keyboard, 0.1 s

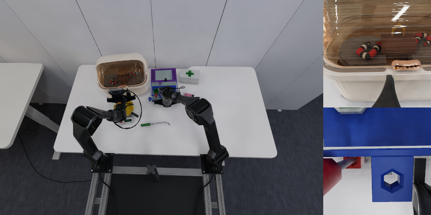R 19 1045 550, -1 98 18, 100 0 4, 0. L -259 910 581, -11 35 93, 99 1 12, 57. Camera 1079, -1 89 45, 100 2 0

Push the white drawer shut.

R> w3
